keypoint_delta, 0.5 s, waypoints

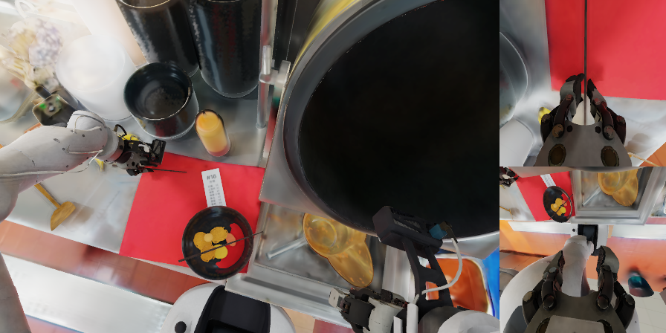R 146 428 -56, -18 97 14, 94 21 -28, 62. L -320 858 280, 35 93 -4, -11 0 -99, 5. Camera 872, 0 95 32, 100 0 0

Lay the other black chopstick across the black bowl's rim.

R500500500 L499454500501499505500499495
